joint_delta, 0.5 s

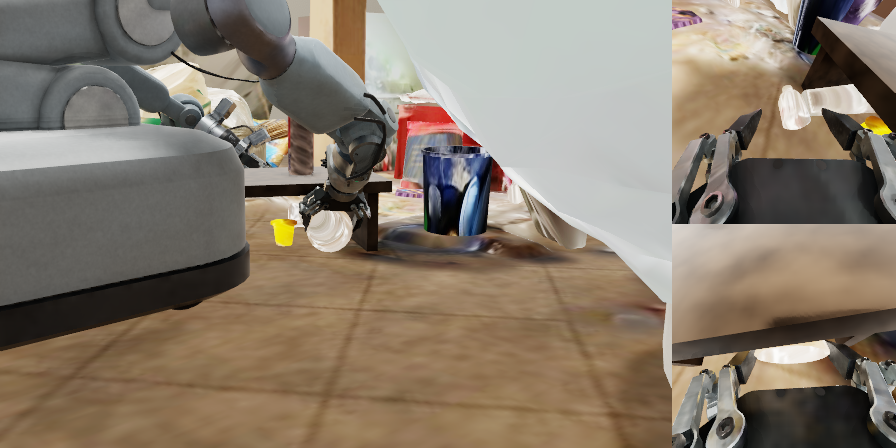R joints -80 71 19 85 -13 -11 -45, 310 -93 30, 32 61 -73, 83 -55 -9, 86. L joints 64 -58 -10 -68 -21 4 43, 432 161 66, 47 -69 -55, -70 -67 25, 81. Camera -665 -1102 339, 69 70 -21, 71 -70 1

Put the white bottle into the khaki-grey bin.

R487488503505500521509459 L502489507508505497495501
